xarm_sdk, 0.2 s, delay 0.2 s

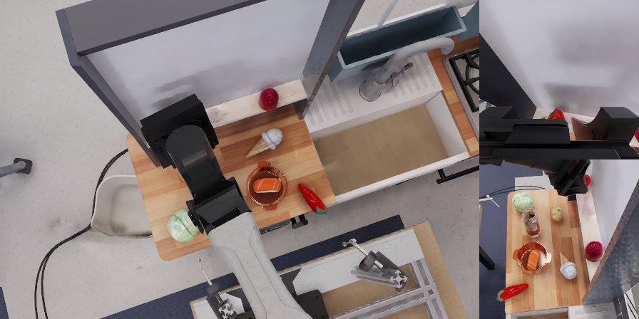R 396 78 158, 85 17 -50, 19 -98 0, 57. Camera 154 41 966, 19 -7 -98, -29 -96 1
arm.set_servo_cartesian([395.6, 77.6, 157.8, -179.8, -60.1, 10.8])
arm.set_gripper_position(655)

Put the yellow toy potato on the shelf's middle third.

arm.set_servo_cartesian([371.2, 69.8, 163.1, -181.3, -57.8, 6.0])
arm.set_gripper_position(635)
